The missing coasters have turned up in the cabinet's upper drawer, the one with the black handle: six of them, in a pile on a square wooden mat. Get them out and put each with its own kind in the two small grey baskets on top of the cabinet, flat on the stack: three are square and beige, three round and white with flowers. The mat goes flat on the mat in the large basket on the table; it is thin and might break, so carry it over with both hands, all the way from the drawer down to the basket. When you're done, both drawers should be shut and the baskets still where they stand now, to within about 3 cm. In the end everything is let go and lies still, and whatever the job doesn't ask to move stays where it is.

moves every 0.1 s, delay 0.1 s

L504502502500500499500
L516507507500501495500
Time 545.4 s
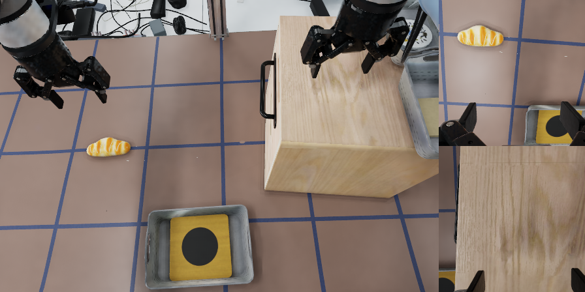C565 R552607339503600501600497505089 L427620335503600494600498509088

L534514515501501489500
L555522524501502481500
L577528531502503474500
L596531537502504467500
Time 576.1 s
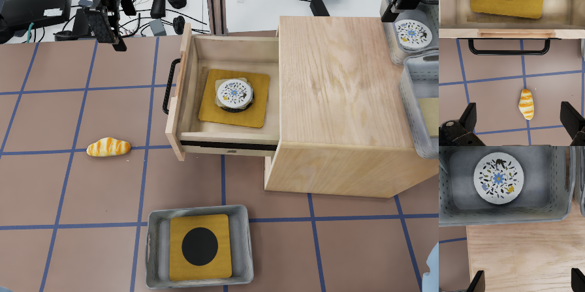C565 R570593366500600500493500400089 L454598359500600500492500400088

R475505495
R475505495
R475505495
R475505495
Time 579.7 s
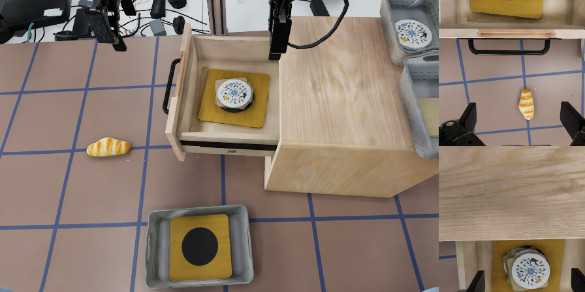C565 R523607358500600500493500400089 L454598359500600500492500400088

R477510496
R476510496
R480508497
R481510497
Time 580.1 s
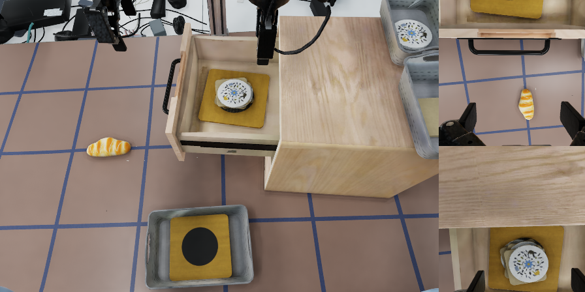C565 R518609358500600500493500400089 L454598359500600500492500400088

R483513497
R483515497
R482517497
R482518497
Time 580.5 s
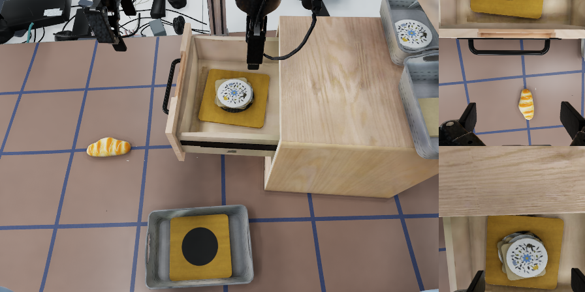C565 R514611357500600500493500400089 L454598359500600500492500400088

R482519497
R482519497
R485516498
R487517498
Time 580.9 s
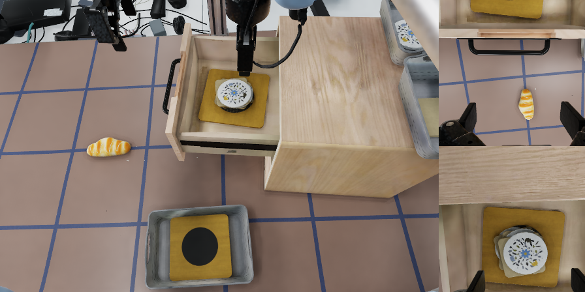C565 R509616356500600500493500400089 L454598359500600500492500400088

R490519499
R491521499
R491523499
R492524499
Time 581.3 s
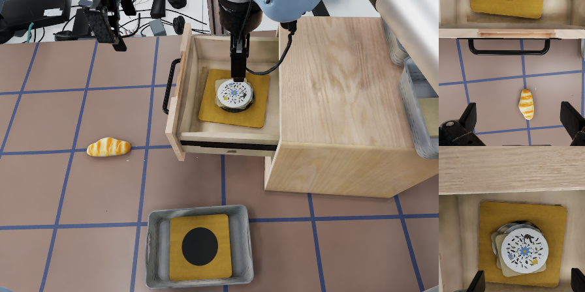C565 R507620356500600500493500400089 L454598359500600500492500400088

R492524498
R492523498
R493520498
R494519499
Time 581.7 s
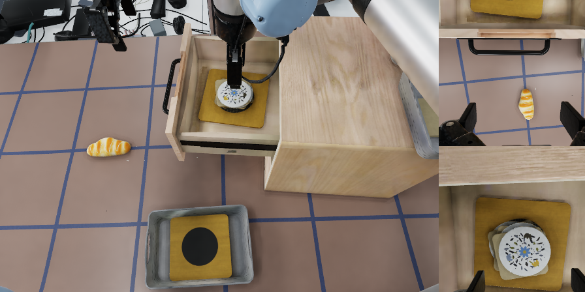C565 R505625356500600500493500400089 L454598359500600500492500400088

R495518499
R496517499
R497517499
R498515499
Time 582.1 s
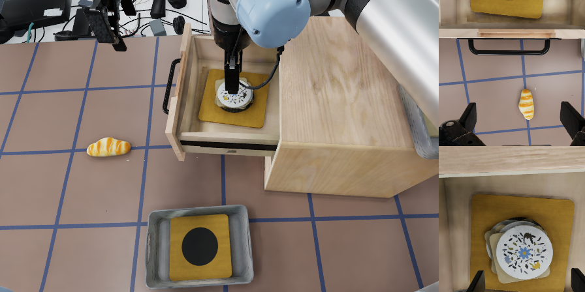C565 R504630356500600500493500400089 L454598359500600500492500400088

R498514500
R498513500
R498512500
R498511499
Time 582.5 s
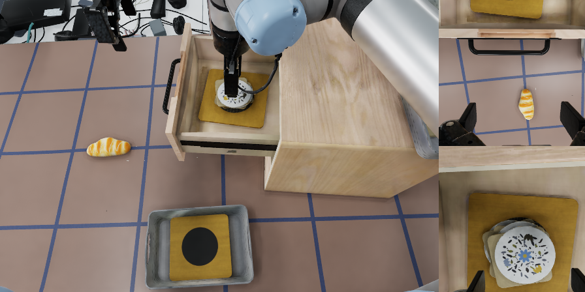C565 R504632356500600500493500400089 L454598359500600500492500400088

R498510499
R498509499
R498508499
R499507499
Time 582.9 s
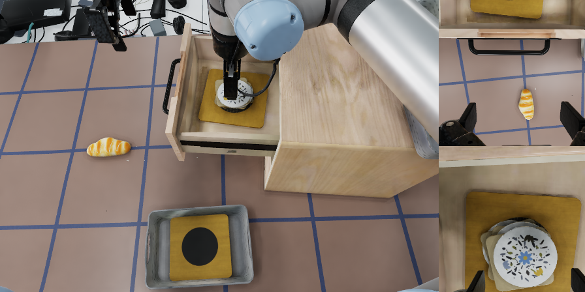C565 R504635356500600500493500400089 L454598359500600500492500400088

R499506499
R499506499
R499506499
R499505499
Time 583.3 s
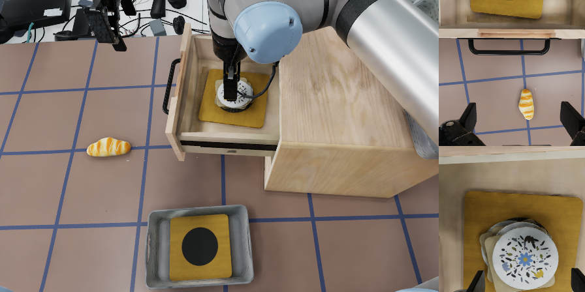C565 R504636356500600500493500400089 L454598359500600500492500400088

R499505499
R499505500
R498505500
R498505500
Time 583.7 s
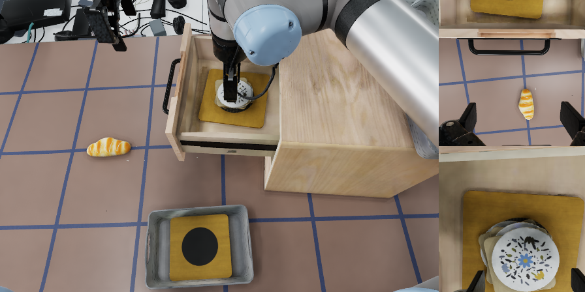C565 R503637356500600500493500400089 L454598359500600500492500400088

R498505499
R499505499
R499505499
R499504499
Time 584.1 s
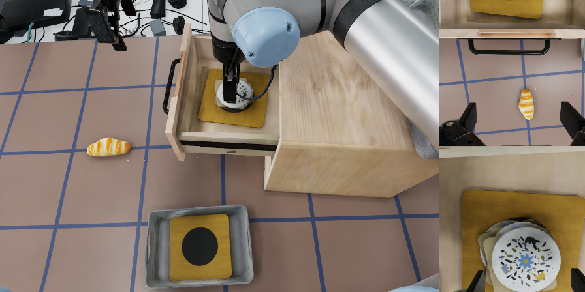C565 R503638356500600500493500400089 L454598359500600500492500400088

R499503499
R499502499
R499502499
hold
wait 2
